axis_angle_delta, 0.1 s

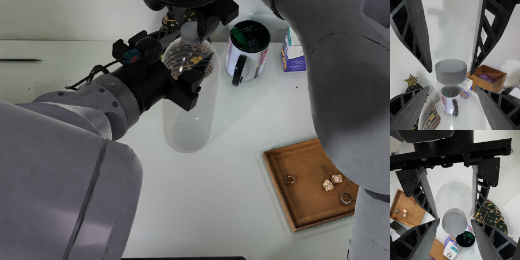R 437 -21 327, 1 -1 -100, 74 67 0, 40. L 437 -24 281, 75 -62 -23, -64 -77 -1, 61. Camera 0 3 847, 47 -4 -88, -2 -100 4

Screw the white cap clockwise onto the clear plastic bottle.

right position: 0.0 0.1 0.0; rotation: 0.01 0.02 1.00 26.6; gripper: 4.1
left gripper: 5.2
